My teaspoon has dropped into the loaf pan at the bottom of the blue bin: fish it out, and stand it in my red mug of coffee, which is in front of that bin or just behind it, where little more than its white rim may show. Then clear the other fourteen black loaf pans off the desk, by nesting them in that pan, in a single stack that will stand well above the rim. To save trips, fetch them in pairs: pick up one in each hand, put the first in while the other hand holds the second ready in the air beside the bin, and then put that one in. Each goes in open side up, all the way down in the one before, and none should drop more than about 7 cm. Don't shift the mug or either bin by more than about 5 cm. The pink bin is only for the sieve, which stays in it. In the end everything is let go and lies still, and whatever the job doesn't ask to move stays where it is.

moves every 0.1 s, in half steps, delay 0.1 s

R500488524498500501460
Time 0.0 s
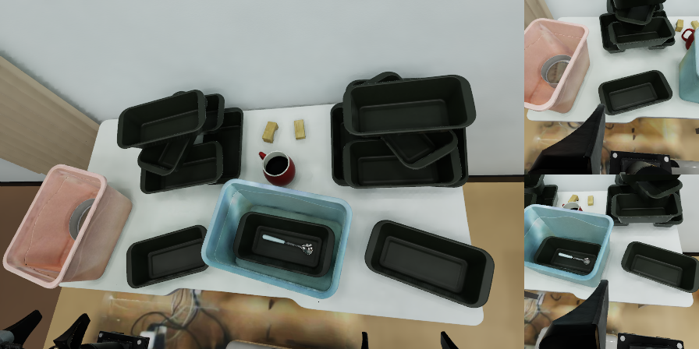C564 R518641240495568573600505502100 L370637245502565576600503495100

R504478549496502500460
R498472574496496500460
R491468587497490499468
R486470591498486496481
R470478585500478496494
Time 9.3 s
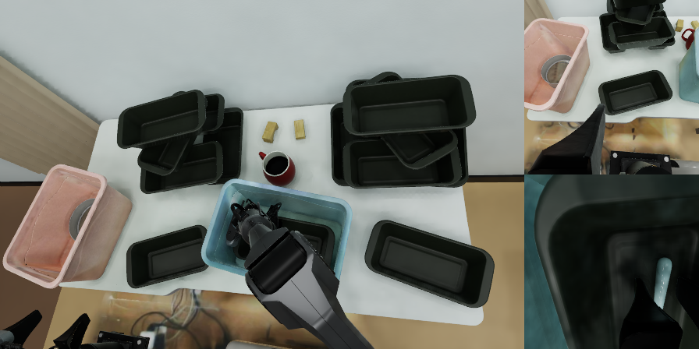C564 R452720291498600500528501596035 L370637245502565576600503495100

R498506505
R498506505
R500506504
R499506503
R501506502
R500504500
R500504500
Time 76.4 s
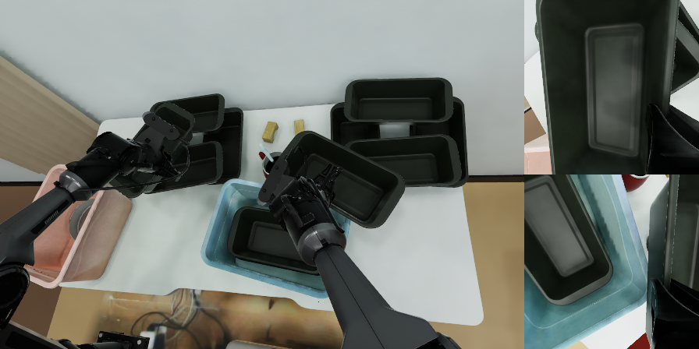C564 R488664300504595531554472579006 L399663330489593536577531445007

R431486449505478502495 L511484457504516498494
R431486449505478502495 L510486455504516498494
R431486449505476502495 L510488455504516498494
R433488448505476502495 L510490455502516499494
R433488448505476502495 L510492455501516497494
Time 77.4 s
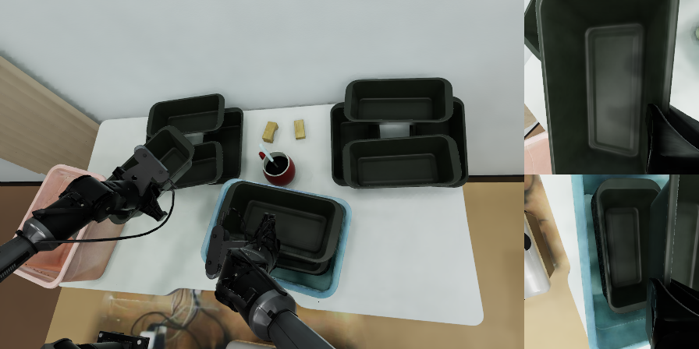C564 R460666276492594532524470593006 L398660309497592538565531430007

R478566491495494503495 L509496458502516499494
R488572499495498503495 L508496461502516499494
R495554503 L510498471503512496494
R496544506496500502495 L509498478503510496494
R495536507 L511498481503508496494
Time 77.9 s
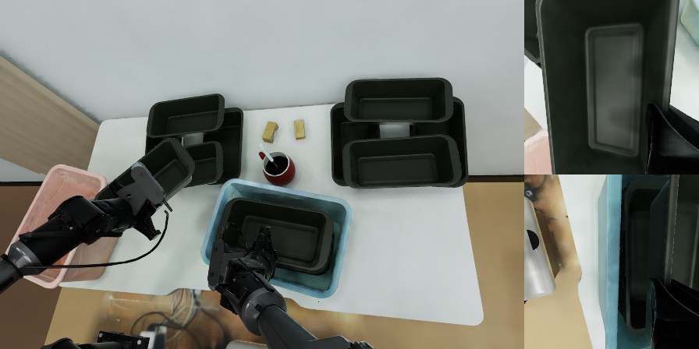C564 R457678274491596528521475594006 L397660302500592539558532425007

R496534506497500504495 L512496483502508499494
R497530504 L511496486502506499494
R498524505 L510498489501506497494
R497520504498500501495 L508498489
R497518504 L508498489501506497494
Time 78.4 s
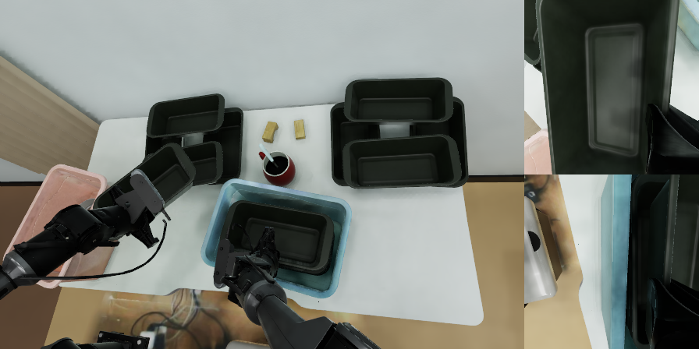C564 R457685274489596526521477595006 L397660299501592539555532423007

R499518503 L509498491
R497518504 L509498491
R499514503498500501495 L511498495
R499508503 L510498497
L511498499
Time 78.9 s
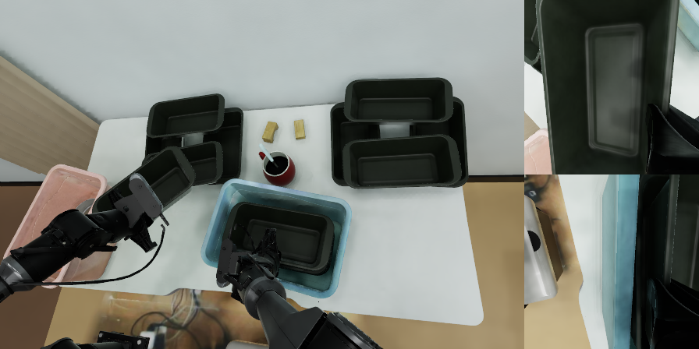C564 R457688275489596525521478595006 L397660297502592539554532422007

L511498499
L511498499
L509498500
L507498501
L504498500
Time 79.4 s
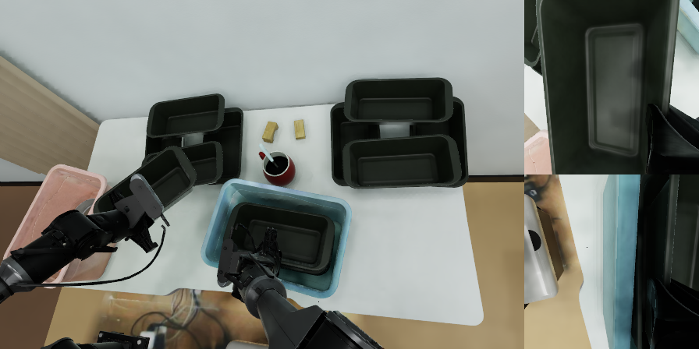C564 R457688274490596524521479595006 L398660297503592539554532422007

R497498504
hold
hold
hold
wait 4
R502498499500500500517
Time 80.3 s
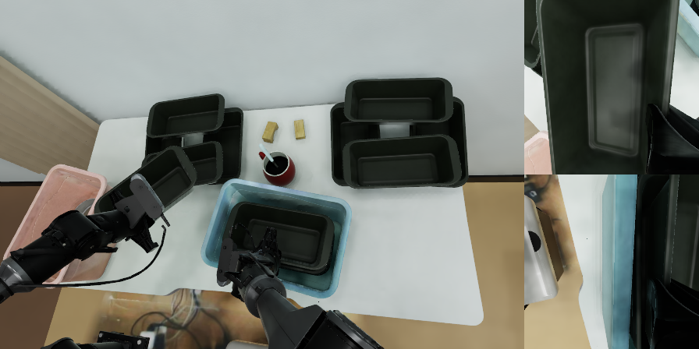C564 R457688275489596524522478595006 L398660297503592539554532422007

R503496501500500500517
R513478505500500500512
R525460510
R544444517
R560438522500500496500
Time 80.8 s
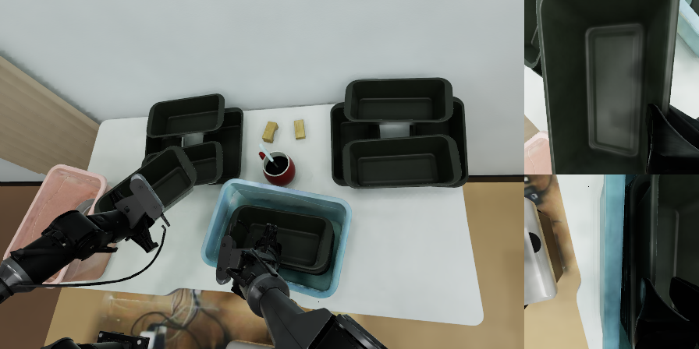C564 R458683277486596525521478595022 L398660297503592539554532422007

R571442524499500494500
R581454526498500492500 L515502495500508500494
R586464527499498489500 L532502487500514500494
R589472528499498489500 L541502485500518500494
R591484527499498489500 L556504478500522500494
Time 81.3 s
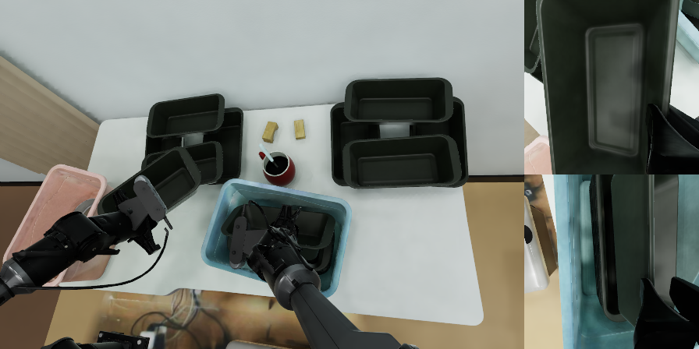C564 R472672284489596526520476595023 L402660296506592539549532419007

R589494528497496490500 L567506472498526501494
R593504528497496488500 L574506469498530501494
R596514525497496488500 L577508470498532501494
R602522527496496487500 L579508471499532503494
R607530529495496485500 L579508471498530501494
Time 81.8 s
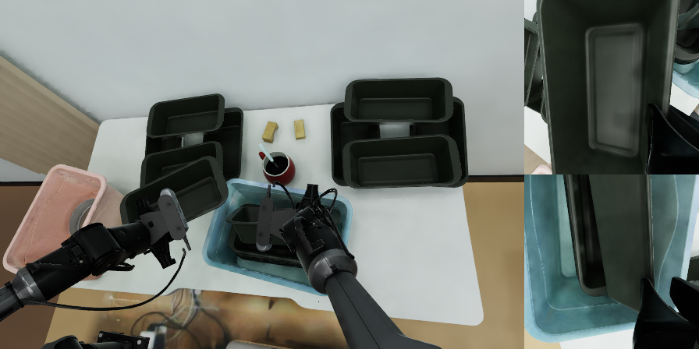C564 R485669293489595530517473595023 L417660289514592537531531410007

R607538524493494486500 L579508471498530501494
R606542522490496485500 L579508471500532500494
R602542522491496486500 L579508471500532500494
R600544523492496488500 L580510468498532501494
R593540527495494489500 L580510468497532504494
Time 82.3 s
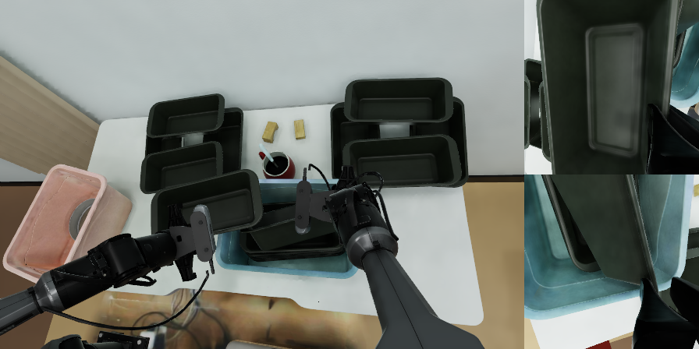C564 R505673300495596528512473595024 L433661283522592533511531405007

R584530531498494492500 L580508468498532501494
R576520534501494493500 L578516469496532502494
R576518534499494494500 L576526468496530502494
R574518533499494494500 L575532471496530502494
R572518530497496495500 L563550479494524501494
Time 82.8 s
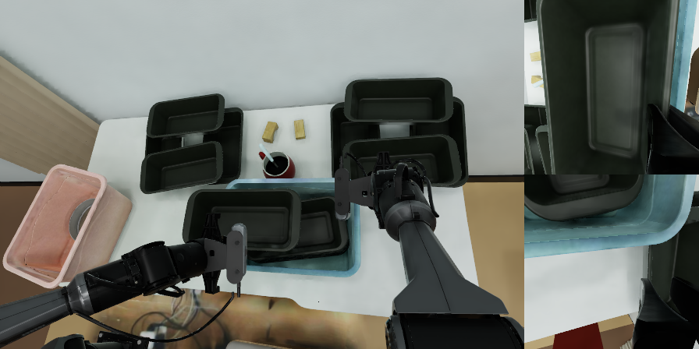C564 R521676307499596529507471596024 L448663277528593526491529405007

R568518527498496496500 L551566487492520502494
R561518522498496496500 L538572491492514502494
R542516513 L526556494494510501494
R519512502 L517546498494504501494
R505510496 L512540503
